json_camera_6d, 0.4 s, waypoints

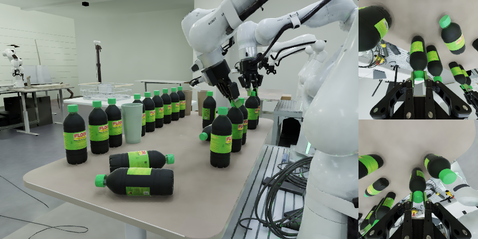R 364 -130 1210, 10 99 4, 93 -11 35, 31. L 205 -59 890, 50 82 30, -22 -21 95, 31. Camera 315, 1 -98 -22
{"right": {"position": [0.364, -0.130, 1.210], "rotation": [-0.354, 0.000, 0.935, 0.930, -0.108, 0.352], "gripper": 0.031}, "left": {"position": [0.205, -0.059, 0.890], "rotation": [-0.840, 0.538, -0.073, -0.219, -0.214, 0.952], "gripper": 0.031}}

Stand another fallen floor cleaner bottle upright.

{"right": {"position": [0.363, -0.129, 1.211], "rotation": [-0.350, -0.006, 0.937, 0.931, -0.108, 0.348], "gripper": 0.000}, "left": {"position": [0.206, -0.060, 0.893], "rotation": [-0.835, 0.545, -0.074, -0.226, -0.216, 0.950], "gripper": 0.000}}
